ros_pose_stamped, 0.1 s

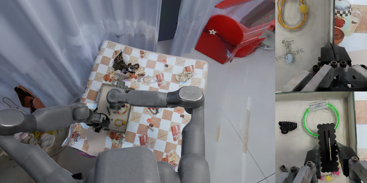R 497 31 118, 28 -6 -96, -22 -98 -1, 28. L 332 133 76, -12 -38 -92, -96 28 2, 3. Camera 27 -32 1415, 37 -2 -93, -8 -100 -1
right_pose: {position: {x: 0.4967, y: 0.0311, z: 0.1182}, orientation: {x: 0.983, y: -0.110, z: 0.146, w: 0.012}}
right_gripper: {position: 0.0281}
left_pose: {position: {x: 0.3321, y: 0.1331, z: 0.0757}, orientation: {x: 0.589, y: -0.782, z: 0.115, w: 0.166}}
left_gripper: {position: 0.0026}

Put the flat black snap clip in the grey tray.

right_pose: {position: {x: 0.5019, y: 0.0533, z: 0.1171}, orientation: {x: 0.986, y: -0.077, z: 0.148, w: 0.010}}
right_gripper: {position: 0.0000}
left_pose: {position: {x: 0.3223, y: 0.1090, z: 0.0772}, orientation: {x: 0.585, y: -0.784, z: 0.116, w: 0.170}}
left_gripper: {position: 0.0000}
